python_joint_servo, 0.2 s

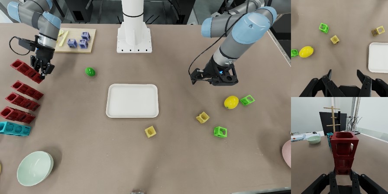R joints 12 -108 121 -84 48 120, 388 -534 103, 70 -42 -57, -51 -86 0, 45. L joints -51 -113 -107 -84 -123 -50, 503 335 181, 0 0 -100, -1 -100 0, 88. Camera 804 10 700, -41 7 -91, 5 100 5
right.servo_j([0.203, -1.892, 2.104, -1.457, 0.832, 2.097])
right.gripper.move(0.045)
left.servo_j([-0.894, -1.964, -1.875, -1.470, -2.149, -0.867])
left.gripper.move(0.088)

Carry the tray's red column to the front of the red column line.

right.servo_j([0.192, -1.897, 2.050, -1.410, 0.827, 2.111])
right.gripper.move(0.005)
